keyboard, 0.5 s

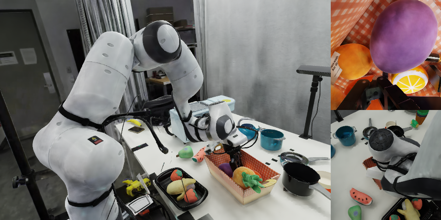R 269 578 680, 25 96 -10, 43 -2 90, 62. Camera 614, -4 33 94, 99 13 0

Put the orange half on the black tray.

> x40
